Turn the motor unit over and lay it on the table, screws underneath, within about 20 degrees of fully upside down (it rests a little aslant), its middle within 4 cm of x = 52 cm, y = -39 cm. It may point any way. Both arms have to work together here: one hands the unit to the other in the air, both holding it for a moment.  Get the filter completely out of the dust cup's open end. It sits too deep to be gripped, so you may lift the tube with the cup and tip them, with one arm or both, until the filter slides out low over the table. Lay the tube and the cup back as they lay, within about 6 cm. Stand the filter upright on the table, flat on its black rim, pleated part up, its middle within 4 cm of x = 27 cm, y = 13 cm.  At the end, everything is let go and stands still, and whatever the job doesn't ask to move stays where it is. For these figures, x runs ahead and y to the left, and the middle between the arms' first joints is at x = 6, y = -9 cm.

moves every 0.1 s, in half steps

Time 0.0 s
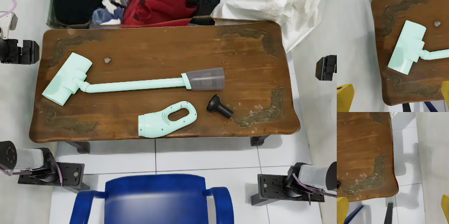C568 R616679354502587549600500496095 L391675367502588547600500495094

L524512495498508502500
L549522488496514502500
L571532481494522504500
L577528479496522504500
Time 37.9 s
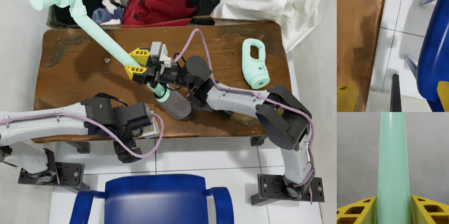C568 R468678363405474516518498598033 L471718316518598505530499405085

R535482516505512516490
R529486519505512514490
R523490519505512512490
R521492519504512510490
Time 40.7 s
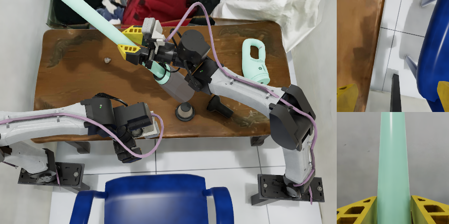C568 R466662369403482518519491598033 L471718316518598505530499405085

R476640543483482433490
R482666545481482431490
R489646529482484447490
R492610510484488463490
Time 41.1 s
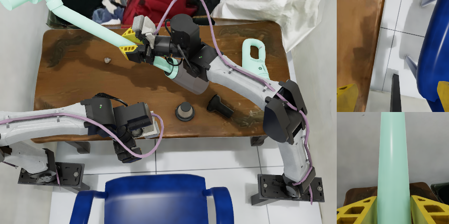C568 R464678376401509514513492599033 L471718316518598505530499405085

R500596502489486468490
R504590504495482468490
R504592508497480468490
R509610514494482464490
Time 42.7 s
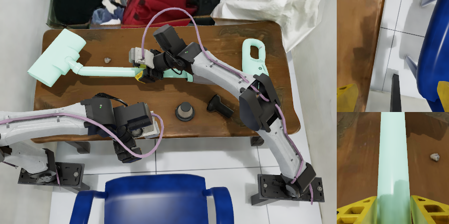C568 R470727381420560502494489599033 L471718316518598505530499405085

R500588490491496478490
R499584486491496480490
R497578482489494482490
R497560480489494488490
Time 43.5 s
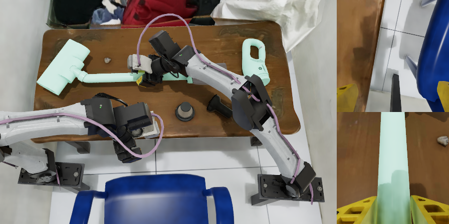C568 R470737382426568503493488599033 L471718316518598505530499405085

R497558478487496489490
R499558478487496489490
R497554478487496489490
R499548478486494491490
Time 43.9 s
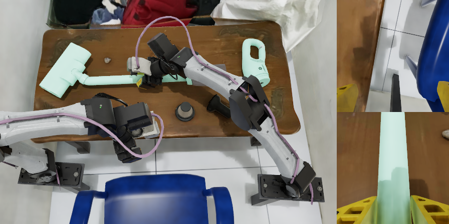C568 R470741382429570503493488599033 L471718316518598505530499405085

R499540478486494493490
R499534478488496495490
R499534478488496495490
R499534478488496497490
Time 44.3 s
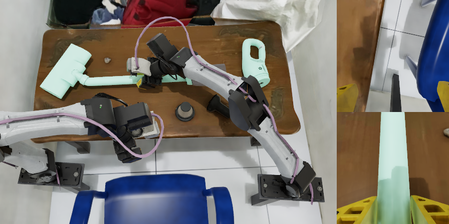C568 R470741382429571503493488599033 L471718316518598505530499405085

R499532478486496497490
R499532478486496497490
R499528480488496497490
R499516484490496498490
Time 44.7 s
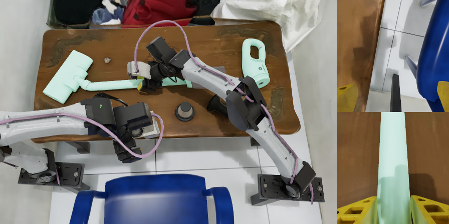C568 R470746380431572499491492599033 L471718316518598505530499405085

R498496492494498502490
R498486498
R498488500
R498490502
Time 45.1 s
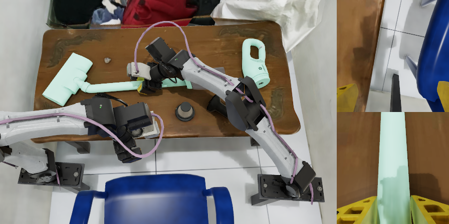C568 R470747379431572497490495599033 L471718316518598505530499405085

R498490502
R498492504
R498492504
R498492504
R500494502
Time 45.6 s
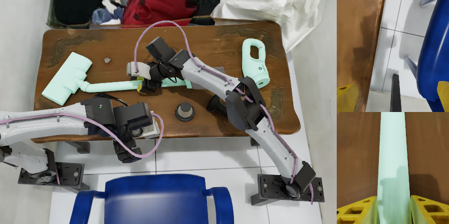C568 R470746379431572497490494599033 L471718316518598505530499405085

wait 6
R500506502
R500514502
R500522502
R502532500
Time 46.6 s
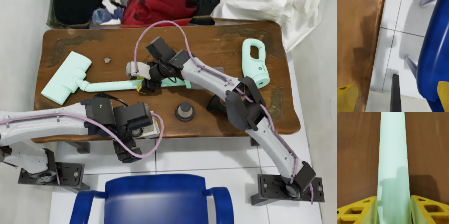C568 R470746379430571498490494599033 L471718316518598505530499405085

R504530498
R502524498
R502518500500500498531
R502518500500500498531
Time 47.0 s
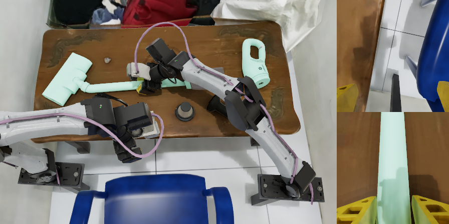C568 R469747380429570498490493599048 L471718316518598505530499405085

R504518498500500498526
R510526496498500492500
R514530493496502490500
R514528493496502490500
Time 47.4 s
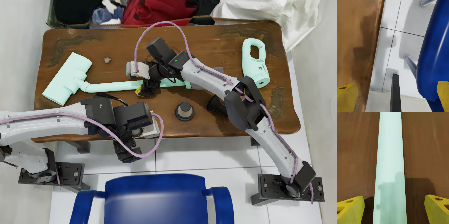C568 R468746380427569499490491599062 L471718316518598505530499405085

R522502493496502490500
R530474495496502492500
R540442498498502494500
R544408500
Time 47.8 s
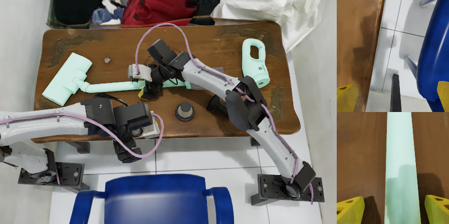C568 R471746377431572496490496599062 L471718316518598505530499405085

R548386506504504500500
R536412508504504502500
R550434504502508498500
R566458493498510494500
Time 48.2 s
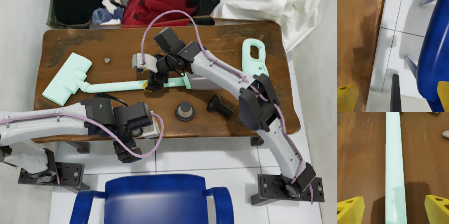C568 R477732378430571499492494600062 L471718316518598505530499405085

R582460490496514492500
R558458503500514496500
R560450509504518500506
R568456505504522498506
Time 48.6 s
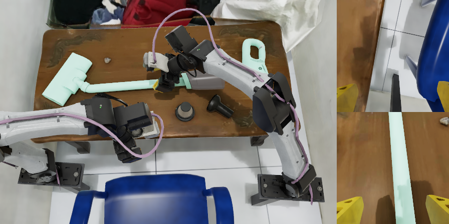C568 R486728376431572500496496600064 L471718316518598505530499405085

R586466496500526496500
R560466509502522498500
R559458513506522500500
R565460511504522500500
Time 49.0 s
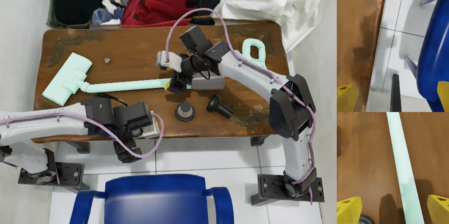C568 R498724373433574505506498600067 L471718316518598505530499405085

R584466500502526496500
R564468507502522498500
R564464509504522498507
R568468505502524496507
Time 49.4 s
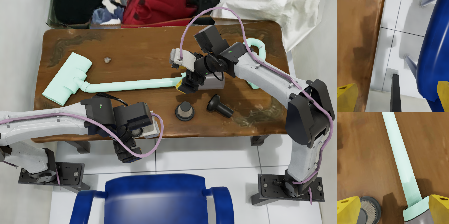C568 R508719372435575511515499599072 L471718316518598505530499405085

R586474498498526494500
R568476503500522494500
R570472501500522494500
R574476497498522494500
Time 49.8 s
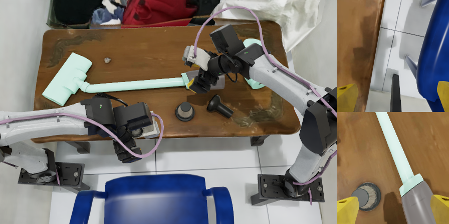C568 R519714371437575517524499597073 L471718316518598505530499405085

R592480490496526492500
R572482497498522492500
R572478497498522492507 L513504511500498500500
R574480493496522492507 L525506523
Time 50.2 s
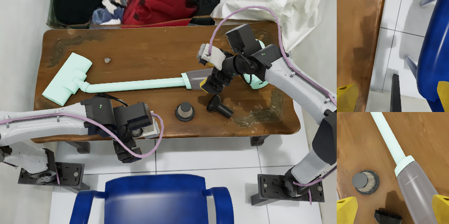C568 R529710370440577522533499594078 L471718317517598505530499405085

R592482488494526490500 L538508534500496500500
R576486493496522492500 L537504530
R574482491496520492500 L550504540502496496500
R576486489494520492500 L562504547502496496500
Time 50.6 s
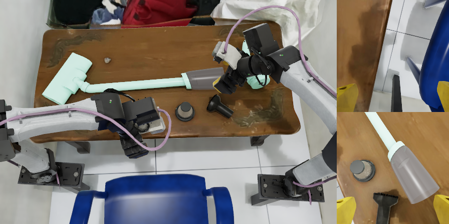C568 R540706368443578527542500591080 L475720321516599505533500405085

R591486486492526490500 L577508563502494496500
R572488489494520492500 L560508547
R571486485496520492507 L556508548500496498500
R575488485494520492507 L558506549
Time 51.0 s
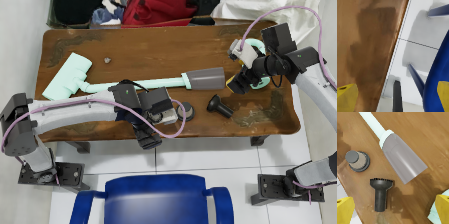C568 R551702367447579531551500586084 L485721329516599506536500407085

R593484482492524490500 L573508561500496498500
R571488487494518492500 L550512544
R569486483494518490500 L546516542498496500500
R573482483496518490500 L550514546
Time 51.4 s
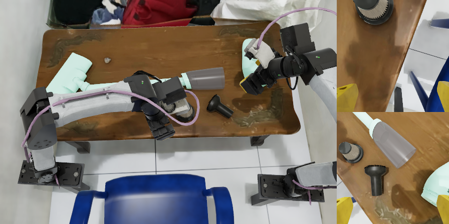C568 R562700365452581534560502580086 L494722336517598507538500408085

R589476484496520490500 L567514559500494500500
R572476489500516492500 L548516544
R566474489500514492507 L540518538
R559474487500512492507 L534516537498496504500
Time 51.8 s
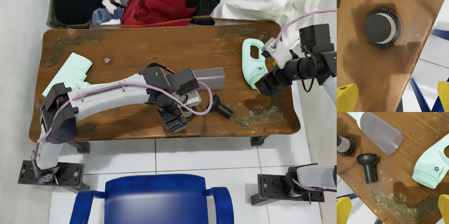C568 R573698363457583536568503574090 L503724343518598508540500408085

R562472489500512492500 L542514544
R560472489500512492500 L534520541498496504500
R548474490500508492500 L524520533496496506500
R532482493500504494500 L513516519496498506500
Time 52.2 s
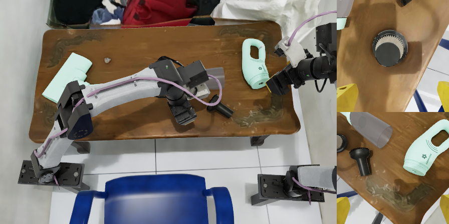C568 R581695362461584539573502569092 L509725349518598508542500409085

R526484493500502494500 L509516516496498504500
R526486493500504494500 L507514514
R528482495502504494500 L513516517
R528482497502504496500 L515518517
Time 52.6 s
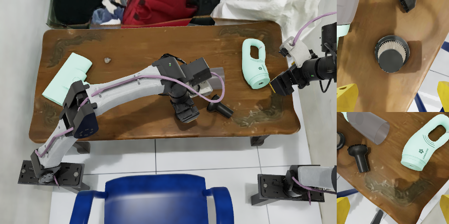C568 R584694361462584538574503567092 L511725351518598508543500410085

R526482497502504496500 L511520518498498504500
R526482497502504496500 L511518516496498504500
R522484497 L509516514
R516484497 L505516512
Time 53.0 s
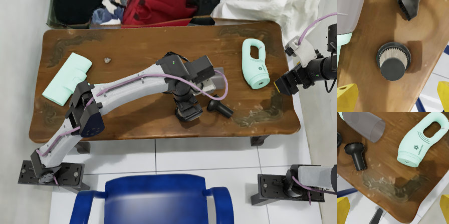C568 R587693360464585539576502565092 L514725352518598509543500410085

R510486498 L498518508496498504500
R506488500 L498516506
R506488500 L500516506
R506488500 L500516506
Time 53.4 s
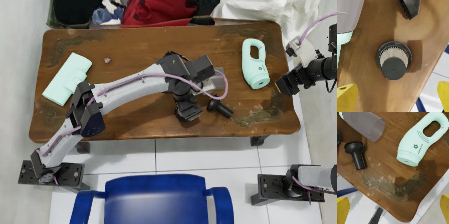C568 R588693360464585539576502565092 L513725353517598508543500410085

R506488500 L500516506
R504490500 L500516504
R504494500 L500510502
hold
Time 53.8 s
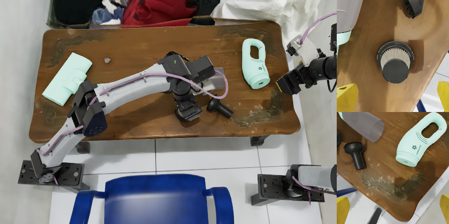C568 R588692360464585539575501566092 L513727353516598507544499410085

hold
hold
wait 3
L504524502
L506550504
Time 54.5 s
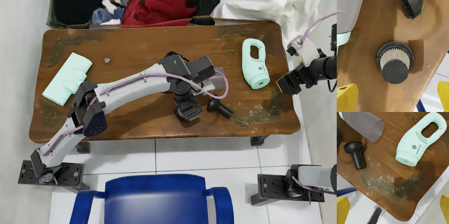C568 R588692360464585539575501566092 L513728353516598507544499410085

L508578506
L508594506
L512580507
L512568507
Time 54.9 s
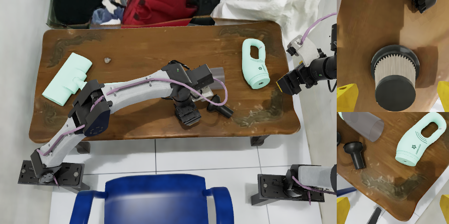C568 R589692360465585539575501566092 L513740353514599506544499410085

L510542508
L508524506
L504514504
L500514502
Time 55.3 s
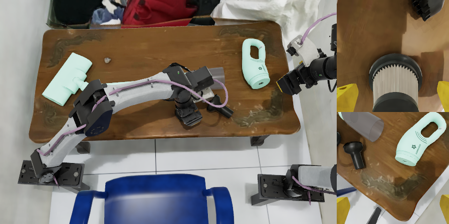C568 R589692360465585539575501566092 L515743354517598507544499410085

L496516500
L494516498
L494514498500500502495
L498506500500500502495
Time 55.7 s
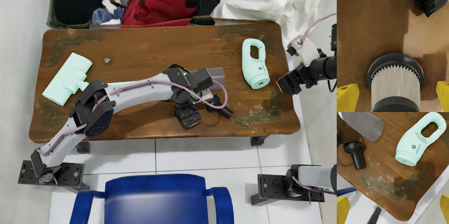C568 R589692360465585539575501566092 L514745354516598507544499410082

L500500502502500500492
L502498502502500500492
L502498502502500500492
L500498500500500500492
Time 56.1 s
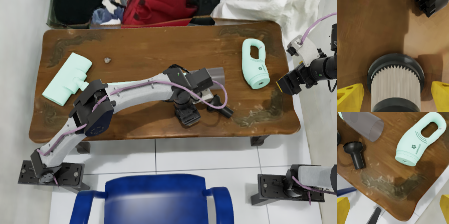C568 R589692360465585539575501566092 L514745354516598507544499410071

L500498500500500500492
L500498500500500500492
L500498500500500500492
L500498500500500500492
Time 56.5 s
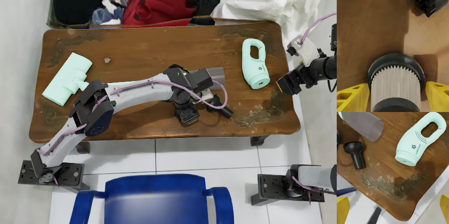C568 R589692360465585539575501566092 L514745354516598507544499410061

L500500500500500500492
L500498500500500500492
L502498498500500500492
L500498498500500500495
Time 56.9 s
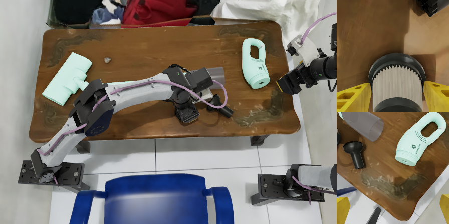C568 R589692360465585539575501566092 L514745354516598507544500410056

L500498500500500500495
L498472498500500500506
L496444498
L462420496
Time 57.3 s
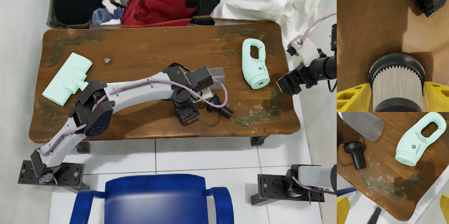C568 R589692360465585539575501566092 L514742354516598507544500410056

L428406493
L399424489
L398434493
L408456494504502494500
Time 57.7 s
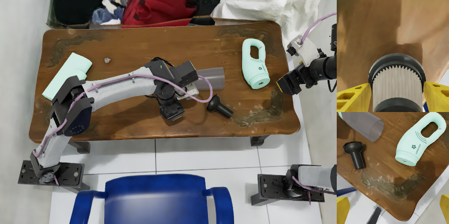C568 R589692360465585539575501566092 L500735352512599506545500411056

L442474497504504492500
L448482496504504490500
L444480497504504490500
L424478493504502490500
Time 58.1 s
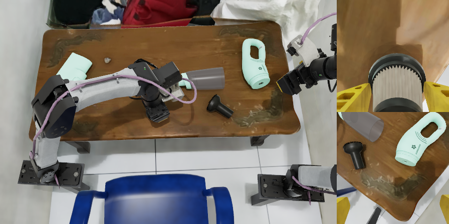C568 R589692360465585539575501566092 L486735351511599505545499411056

L446470500505502488500
L446472500507502488500
L444478497505504488500
L424484491504504492500
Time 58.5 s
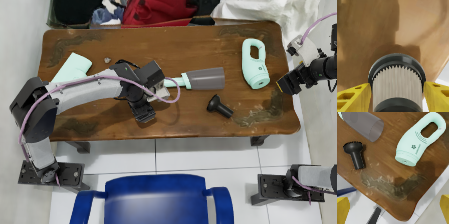C568 R589692360465585539575501566092 L475734350512599506545499411056

L442480495504504492500
L444480497506504492500
L438484495506504492500
L419490490504504492500
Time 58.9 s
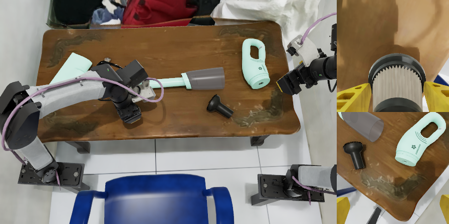C568 R589692360465585539575501566092 L464734349513599506546499411056

L438486493504504492500
L448496494504506492500
L456508494504506492500
L450518490502504494500
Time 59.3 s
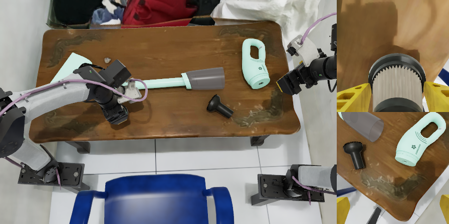C568 R589692360465585539575501566092 L453735348513599506546499411056

L456512492502504494500
L472502497504506492500
L486506499506506492500
L496510498506504492500
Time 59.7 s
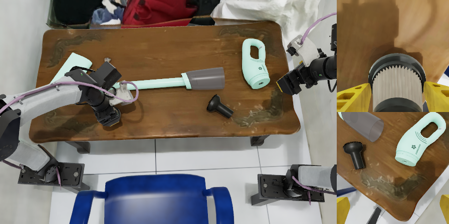C568 R589692360465585539575501566092 L448738348513599505545499411056

L500512496504504494500
L502510500504502494500
L502510500504502494500
L500514500504502494500
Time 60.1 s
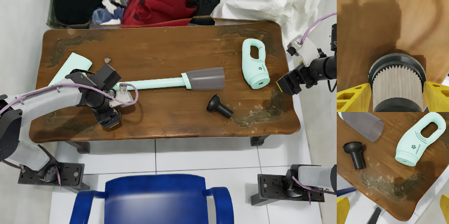C568 R589692360465585539575501566092 L448740348514599506544499410056

L498516498
L500510498
L502504498
hold
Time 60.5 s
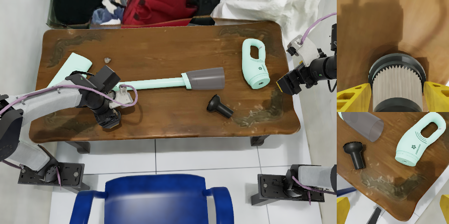C568 R589692360465585539575501566092 L447742348515599507544500410056

hold
L500502496
hold
hold
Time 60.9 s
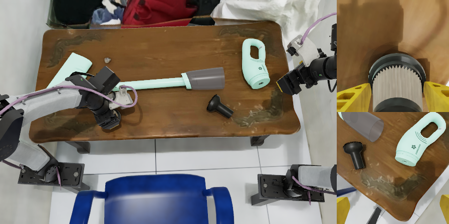C568 R589692360465585539575501566092 L447742347515599507544499410056

L502494500
L502494502
L500496502
hold
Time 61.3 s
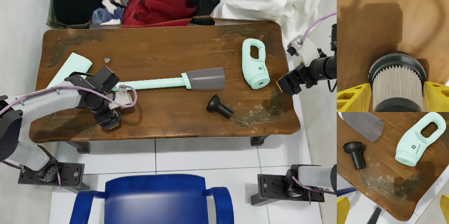C568 R589692360465585539575501566092 L447742348516598507544499410056

hold
L500508498500500500490
L500518498
L500524500
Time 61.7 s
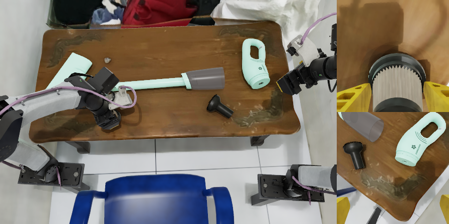C568 R589692360465585539575501566092 L447743347517598507544499410056

L502528502
L502522504
L502518502
L502512500498500502532
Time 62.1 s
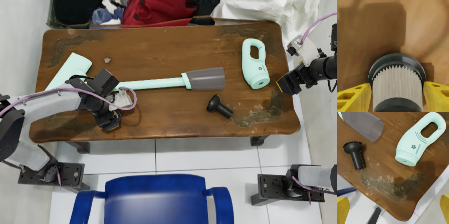C568 R589692360465585539575501566092 L447745348518598508544500410061

L500512500496500502532
L500512500496500502522
L500512498
L500508500
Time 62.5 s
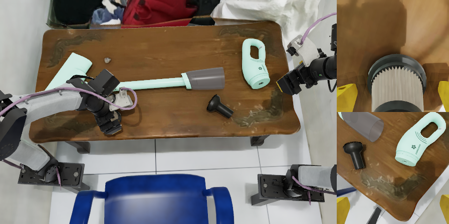C568 R589692360465585539575501566092 L447746348517598508544499410087

hold
L500478500
L500454500
L496412502500498500500
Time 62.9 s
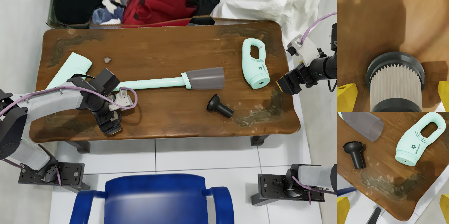C568 R589692360465585539575501566092 L447744347516599506544498410087

L494378504504494498500
L480362505504484496500
L464366500502472498500
L448380496498462498500
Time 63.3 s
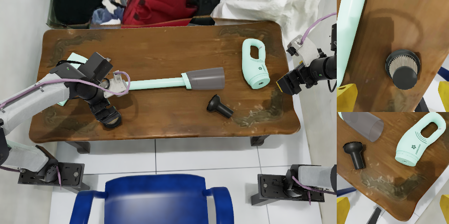C568 R589692360465585539575501566092 L447724351520597513550501413087

L444386495498456498500
L442388497498452498506
L444386499500450498506
L450404498500456498500
